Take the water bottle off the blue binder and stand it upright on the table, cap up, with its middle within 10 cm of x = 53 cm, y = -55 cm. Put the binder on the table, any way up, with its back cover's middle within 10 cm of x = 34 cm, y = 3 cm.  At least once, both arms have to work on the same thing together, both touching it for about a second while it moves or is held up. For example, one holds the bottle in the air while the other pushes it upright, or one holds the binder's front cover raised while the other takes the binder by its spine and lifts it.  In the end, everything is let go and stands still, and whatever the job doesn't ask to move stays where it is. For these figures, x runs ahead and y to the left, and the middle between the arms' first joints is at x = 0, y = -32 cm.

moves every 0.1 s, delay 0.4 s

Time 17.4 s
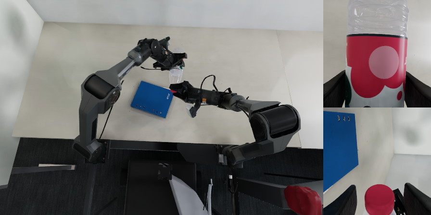C573 R514687327413536535468407516042 L522693361554583512584445499059

R502496502500501499492 L500495500
R502494502 L501492500
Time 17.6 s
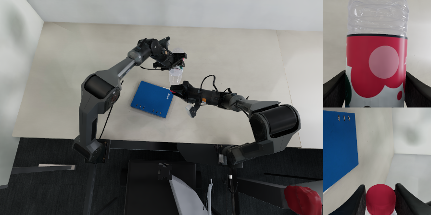C573 R514687327413536535468407516031 L522693361554583513584445499059

R502491502 L501490500
R502490502 L501489499
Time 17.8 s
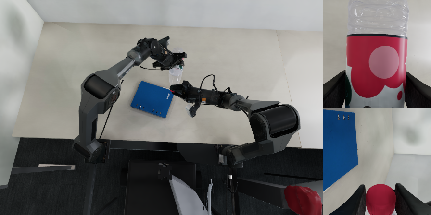C573 R514687327413536535468407516031 L522693361554583513584445499059

R502490501 L500489499
R502490501 L500489499
